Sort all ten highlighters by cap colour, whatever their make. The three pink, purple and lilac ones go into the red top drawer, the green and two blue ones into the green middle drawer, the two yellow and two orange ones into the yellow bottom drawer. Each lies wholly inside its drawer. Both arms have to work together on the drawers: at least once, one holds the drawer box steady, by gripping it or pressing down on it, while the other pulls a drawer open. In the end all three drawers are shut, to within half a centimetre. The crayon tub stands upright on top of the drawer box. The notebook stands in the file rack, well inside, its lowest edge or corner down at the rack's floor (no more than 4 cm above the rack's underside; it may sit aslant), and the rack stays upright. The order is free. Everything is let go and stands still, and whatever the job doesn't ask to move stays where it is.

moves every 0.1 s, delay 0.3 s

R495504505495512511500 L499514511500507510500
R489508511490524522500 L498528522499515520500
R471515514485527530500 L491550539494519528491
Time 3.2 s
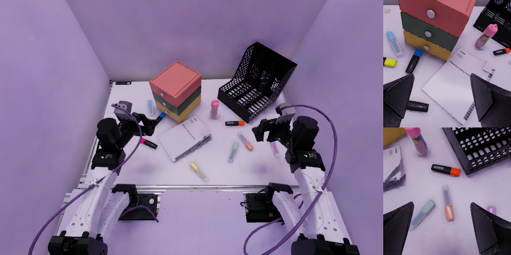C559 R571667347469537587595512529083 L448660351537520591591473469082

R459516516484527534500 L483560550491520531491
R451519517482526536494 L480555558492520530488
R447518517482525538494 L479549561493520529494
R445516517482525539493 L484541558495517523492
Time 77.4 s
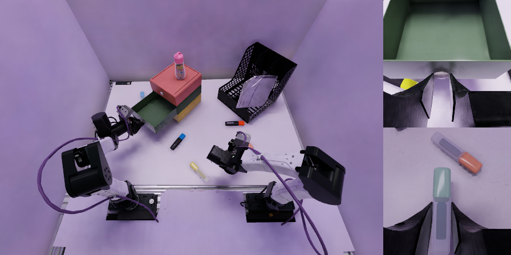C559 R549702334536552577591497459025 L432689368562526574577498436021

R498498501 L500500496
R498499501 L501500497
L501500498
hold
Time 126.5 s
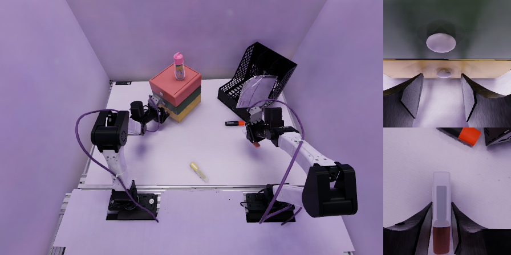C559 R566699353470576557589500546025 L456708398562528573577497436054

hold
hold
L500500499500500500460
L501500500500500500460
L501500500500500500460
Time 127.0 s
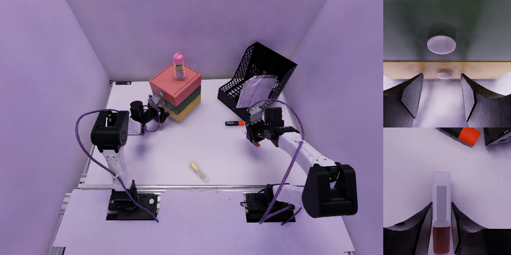C559 R566699353470576557589500546025 L456707398562527573577497436054

L499501501500499501480
L499500501500499501480
L499500501500499501480
L493493493
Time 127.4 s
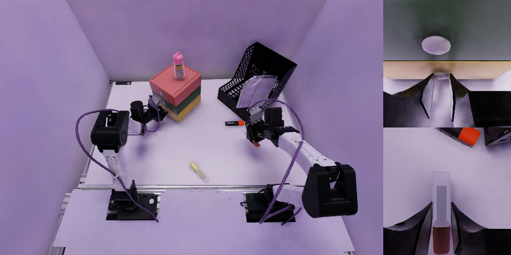C559 R566699353470576557589500546025 L457707398563527573576497435021

L488485484
L479489472
L473494460
L469498457
L469502457503502500490
L471505458503502500490
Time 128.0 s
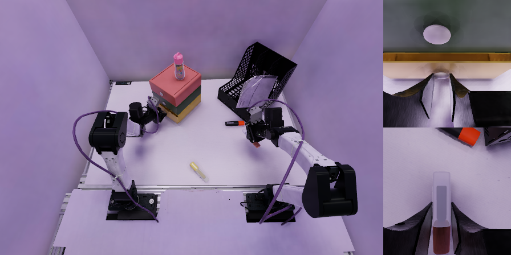C559 R566699353470576557589500546025 L454707392561529573577497437021

L472509458
L473509459
L475510460
L476510462499502503490
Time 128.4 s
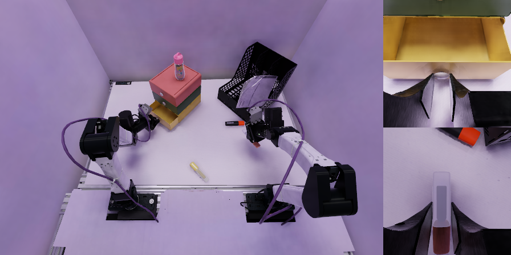C559 R566699353470576557589500546025 L445707381562526574577497437021

L478509464499502503490
L478504469498502503490
L477499474498501503490
L483500480498501503490
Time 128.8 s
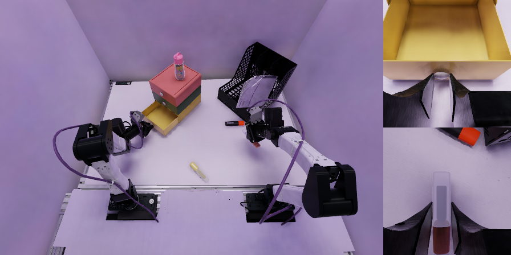C559 R566699353470576557589500546025 L437707372563524574577497436021

L490500486
L495500490
L497499492
L497499492
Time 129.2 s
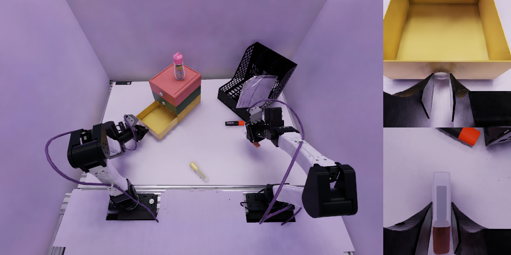C559 R566699353470576557589500546025 L433707368563526573577497436021

L497499492
L498499493
L499499495
L501499498
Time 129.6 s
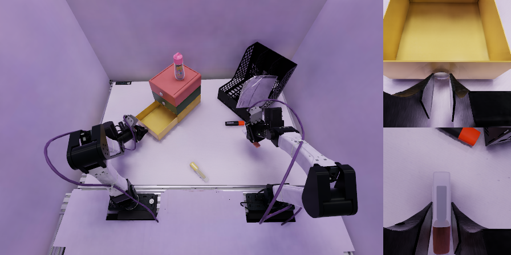C559 R566699353470576557589500546025 L432707367562527573577497436021

hold
hold
hold
R485496502500504501490 L501499501501501500524
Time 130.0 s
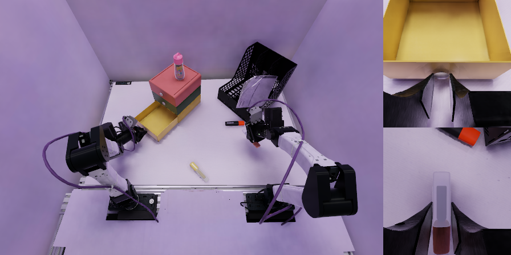C559 R566699353470576557589500546025 L432707366562528574577497436021

R470491503501507501490 L500499501501500501524
R445483505502505502490 L489488499497493501526
R425474507505502504490 L477477497492484500507
R418469510506500504490 L464470498484469499515
R417472510505499504490 L454473501476456498512
R417473510505498504490 L453489502470451494512
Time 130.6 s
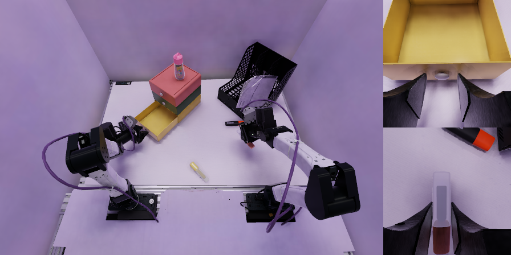C559 R548695352467575557587501549025 L429700366558527577579503439049

R416474509505498504490 L452502502468449492505
R415473507505497504490 L455516499468449491500
R414473506505497504490 L456523497468449491500
R414474504504496503490 L456521497471449493500
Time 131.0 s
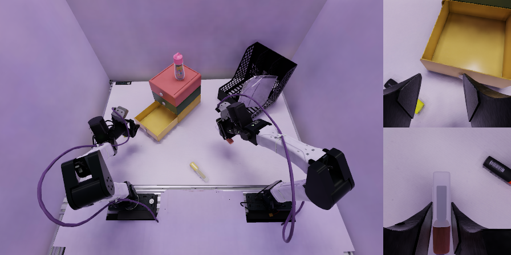C559 R524688353460572557583501556025 L418689368530536589595500468063

R415476503504495503490 L454517499474450495500
R414480506504493502490 L456519500475451496500
R414485509504491502490 L458521499475452496500
R419498522503490502490 L465523500477459497500
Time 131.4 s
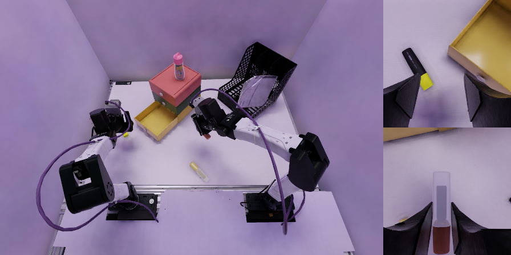C559 R496679355452567556577502564025 L408691368497556583599493508063

R424510533503489501490 L471524501479465497500
R437525547503490501490 L482530501484477498500
R446534556503490501490 L491535502488487498500
R459541557503494502490 L496527500493492499500
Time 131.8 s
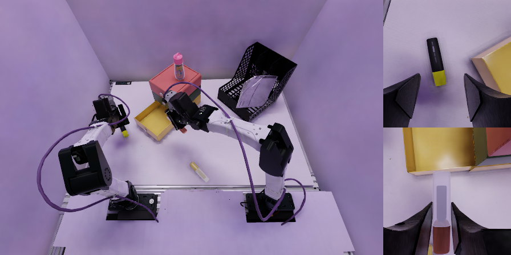C559 R468676361443563553570502572025 L398695371474571565591495542063

R467543556504497503490 L498516501496493499500
R474545540503499503490 L497507502499493500500
R474545527503499503490 L497505502499493500500
R476538515503498503490 L497505502499494501500
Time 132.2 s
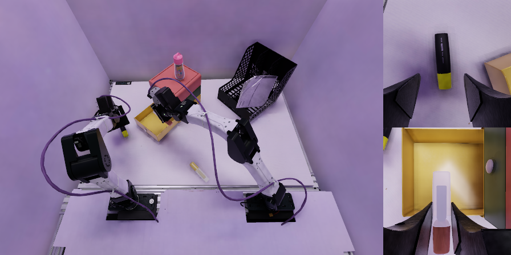C559 R453689379440562551566501575025 L397703370472578557588497547063

R478531512503498503490 L497505502499494501500
R483533508 L498504502499494501500
R484529507502499502490 L498503503500496500500
R486514505502499503518 L498499503
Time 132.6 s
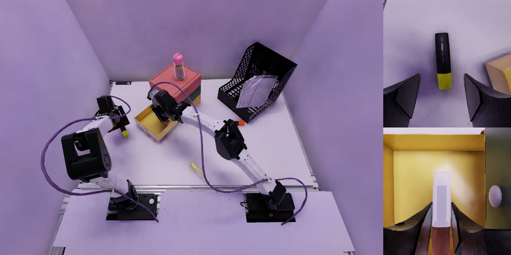C559 R448703385441562551566500575025 L397703370471578556587498549063

R487500505503499505518 L497496504
R491484501504499505517 L498495504
R496476497503499504500 L498496503
R497478496503499503500
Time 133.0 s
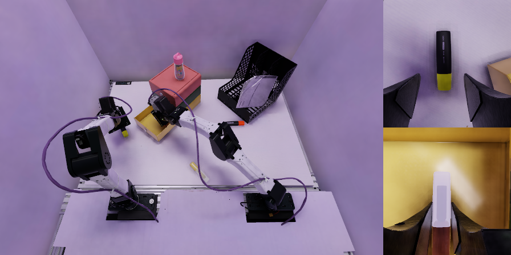C559 R447713386442564551566500575040 L397705370469579554585498552063

R497476496503499504500
R495476498503499504500
R494475499503499504500
R493475499503499504500
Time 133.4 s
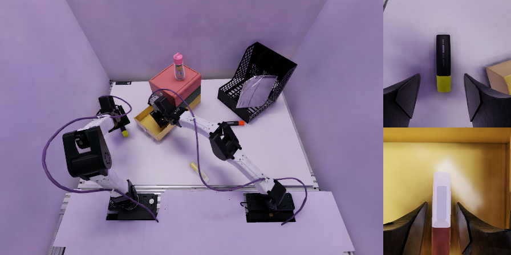C559 R448713386442564550566500575042 L396704371469578554585498552063

R493475499503499504500
R493476500503499504500
R494478500503499504500
R495483500502499503500
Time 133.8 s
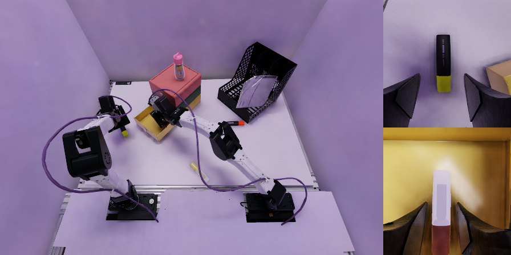C559 R448713386442564550566500575042 L396704371469578554585498552063

R496492500
R498501500
R499505500
R499505501
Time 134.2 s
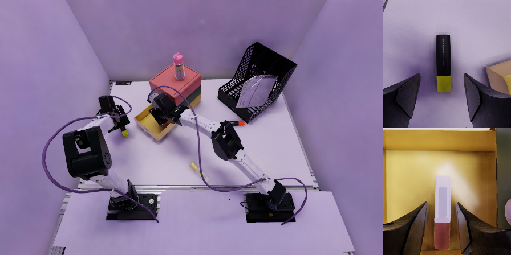C559 R447706386439561552565501576042 L396704371469578554585498552063

R499505501
R499505501
R499506500
R500507500
R500508500
R501508500
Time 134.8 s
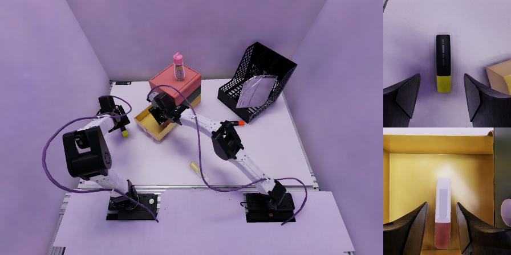C559 R446705386439560552565501576042 L396704371469578555585498552063

R504497497 L498511505501500501500
R508488493 L496523510503500501500
R513473489 L495534511
R518457485 L496544506499500500500
